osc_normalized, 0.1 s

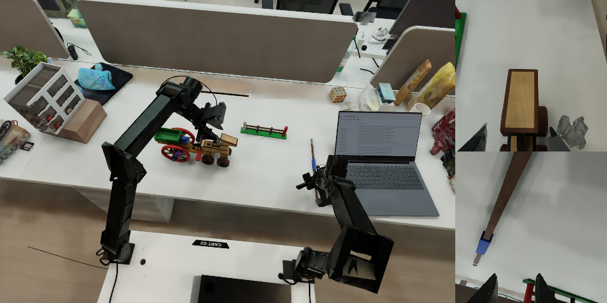R 332 -349 59, 55 4 -83, -39 90 -21, 29. L 403 18 185, -5 -70 -71, -100 8 0, 45. Camera -101 -41 888, 52 3 -85, 9 -100 2

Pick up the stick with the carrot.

[-0.026, -0.044, -0.008, 0.065, 0.023, -0.144, 0.34, 0.000, 0.000, 0.000, 0.000, 0.000, 0.000, -0.02]
